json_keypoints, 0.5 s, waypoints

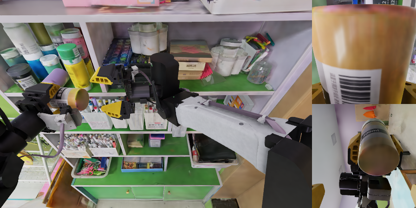R 369 160 370, -9 100 0, -1 -1 -100, 94. L 379 284 350, 98 -20 -6, -7 -3 -100, 62. Camera 72 8 617, 73 0 -69, 0 -100 -1
{"right": {"points": [379.3, 40.5, 371.0, 369.5, 160.4, 427.5, 367.9, 159.7, 313.5]}, "left": {"points": [262.2, 308.8, 357.0, 376.7, 283.2, 308.8, 382.2, 285.7, 390.8]}}

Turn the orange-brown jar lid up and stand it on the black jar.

{"right": {"points": [378.2, 40.4, 367.3, 369.5, 160.6, 423.1, 367.7, 159.4, 309.1]}, "left": {"points": [254.7, 304.8, 361.6, 370.4, 276.9, 323.3, 372.6, 277.8, 393.3]}}
